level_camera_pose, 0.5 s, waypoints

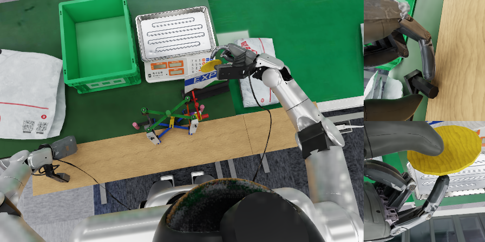R 116 728 380, -67 73 -10, -31 -16 94, 25, tips 66 138 105, 67 144 131, 26 100 80, 23 99 84, 8 124 87. L -512 995 95, -38 86 35, -91 -29 -30, 17, tips 38 -136 105, 22 -134 144, -11 -109 87, -17 -111 85, -26 -133 88. Camera 1008, 0 98 22, 100 0 0
R529682345433573490469484594025t500500500i500500500m500500500r500500500l500500500 L372749274462586535409471470017t500500500i500500500m500500500r500500500l500500500

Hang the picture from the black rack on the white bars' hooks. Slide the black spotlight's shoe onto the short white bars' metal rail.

R528681345433573490469484594000t494508486i497490497 L372749274462586534409471470000t499499497i500501499
